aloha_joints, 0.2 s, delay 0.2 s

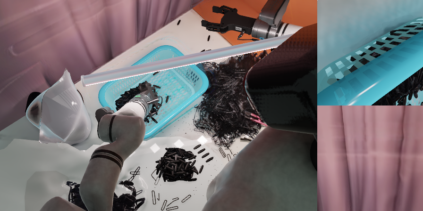R joints -12 120 -70 -74 -75 -47 80, 424 -317 147, 93 26 -26, 27 -96 -2, 62. L joints -38 -112 136 66 130 28 -293, 391 -51 32, 38 -57 -73, 81 -18 56, 13. Camera 68 206 789, 33 -28 -90, -66 -76 0
[-0.658, -1.956, 2.368, 1.152, 2.267, 0.485, -5.122, 0.22, -0.212, 2.099, -1.227, -1.283, -1.315, -0.814, 1.396, 1.00]

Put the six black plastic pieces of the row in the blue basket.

[-0.649, -1.963, 2.365, 1.158, 2.283, 0.482, -5.131, 0.20, -0.212, 2.099, -1.227, -1.283, -1.315, -0.814, 1.396, 1.00]
